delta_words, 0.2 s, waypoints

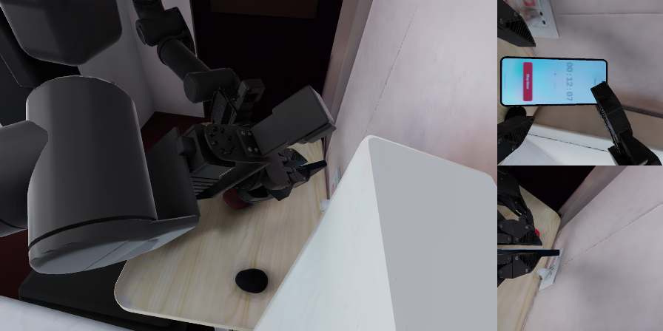R 89 335 334, 58 57 58, 37 45 -81, 11. L 57 426 381, 46 22 -86, -84 -20 -50, 97. Camera 553, 0 69 72, 100 0 0

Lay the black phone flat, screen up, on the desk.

R right 0 close 11 L right 3 down 2 near 7 tipaway 0 close 6
